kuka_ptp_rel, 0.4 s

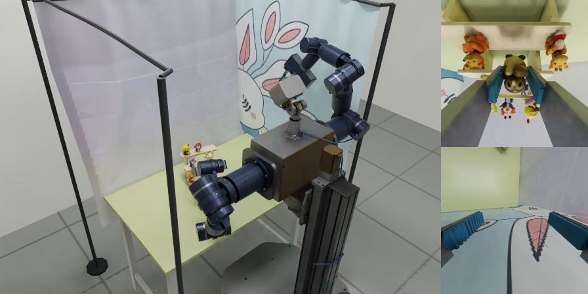R joints -73 -121 84 -113 39 -58 69, 378 -398 491, 55 1 -84, 84 1 55, 92. L joints 58 107 110 84 8 -69 -6, 505 54 110, 74 -24 -63, 30 95 0, 32. Camera -773 1010 1345, 63 -53 -56, -64 -77 0

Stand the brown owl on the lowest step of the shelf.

R: GRIP(91.6)
L: PTP_REL {A1 -0.01, A2 -0.10, A3 -0.06, A4 -1.63, A5 -0.04, A6 1.65, A7 -0.13}
L: GRIP(0.0)
